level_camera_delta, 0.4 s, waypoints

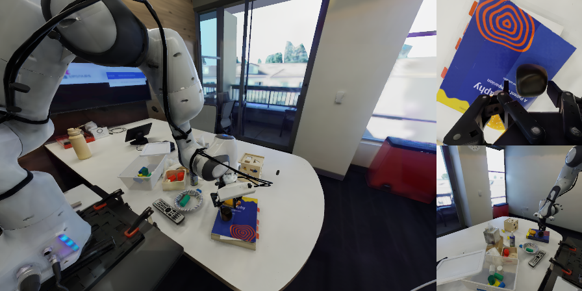R 37 542 487, 5 100 -1, -96 4 -28, 60. Camera 643, 0 43 90, 100 1 0

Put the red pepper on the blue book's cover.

R480366502492503501499
